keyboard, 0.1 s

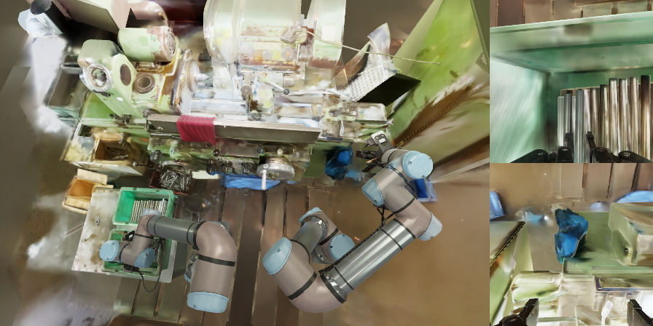R 469 955 358, 3 89 46, -99 -3 11, 88. L -526 1271 -24, 14 99 -2, -98 14 13, 15. Camera 1363, -5 95 32, 100 5 0

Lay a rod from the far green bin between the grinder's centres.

L> d1 f1
